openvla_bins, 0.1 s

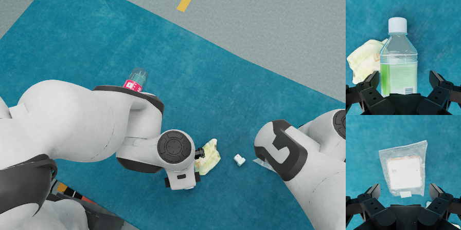R 336 110 950, -4 27 96, -53 81 -25, 85. L 22 134 983, 6 21 98, -98 19 2, 85. Camera 1023, 0 -33 -94

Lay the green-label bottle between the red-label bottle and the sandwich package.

117 129 127 131 128 134 161 128 128 127 128 128 128 255
